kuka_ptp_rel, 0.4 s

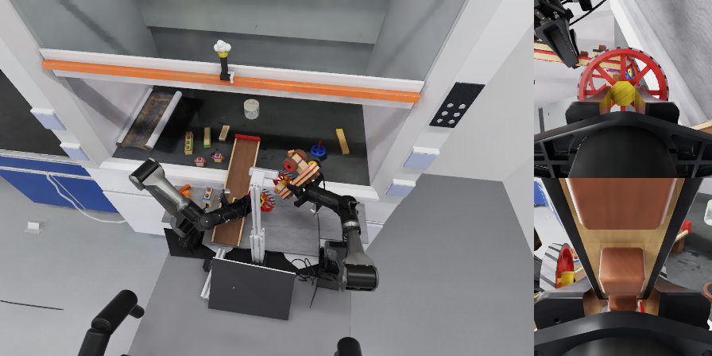R joints 7 47 -25 85 56 86, 172 -93 188, 43 87 -22, 88 -46 -10, 31. L joints -112 62 -22 -90 -61 -21, 99 31 136, 66 -70 -28, -6 32 -94, 28. Camera -461 -101 1108, 57 10 -82, 17 -98 1

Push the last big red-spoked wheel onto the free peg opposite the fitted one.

R: PTP_REL {A1 0.16, A2 -0.04, A3 0.00, A4 0.00, A5 0.00, A6 0.00}
R: GRIP(15.3)
L: PTP_REL {A1 0.98, A2 0.95, A3 -0.23, A4 0.70, A5 0.64, A6 -0.10}
L: GRIP(12.1)
